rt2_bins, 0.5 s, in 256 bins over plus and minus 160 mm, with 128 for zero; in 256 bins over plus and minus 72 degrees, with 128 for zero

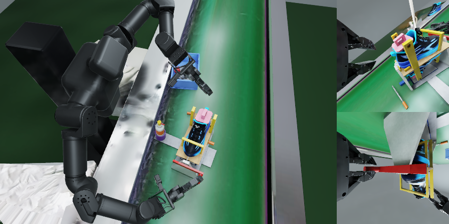R 530 -250 174, 72 69 0, -1 0 100, 20. L 488 155 340, 74 -23 -63, -35 66 -66, 40. Camera 441 -513 1197, -13 50 -86, 97 24 -1

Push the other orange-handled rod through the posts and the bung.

0 128 128 128 128 128 128 255 116 177 51 84 166 160 162
